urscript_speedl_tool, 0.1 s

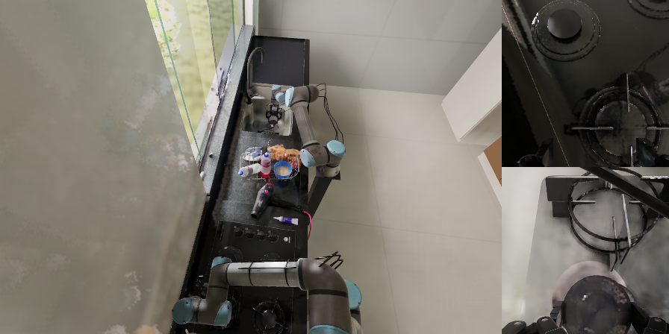R 200 1589 1599, -5 93 -37, -99 0 14, 75. L -193 1265 134, 13 97 19, 83 0 -56, 88. Camera 1640, 0 82 57, 100 0 0

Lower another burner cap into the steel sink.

speedl(in_tool([0.004, 0.000, 0.002, 0.00, -0.03, 0.00]), a=5) # right
rq_move(0) # right
speedl(in_tool([0.000, 0.000, 0.000, 0.00, 0.00, 0.00]), a=5) # left
rq_move(0) # left
